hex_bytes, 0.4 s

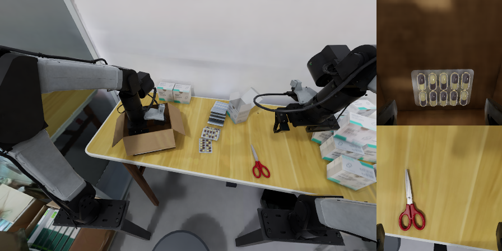R 309 370 296, 0 97 23, 100 0 0, 97. L -193 478 379, -1 100 -2, 21 -1 -98, 78. Camera 531, -2 76 65, 100 3 0

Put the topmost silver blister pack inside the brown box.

80080080080080080000075E7F333A81388780C0EE
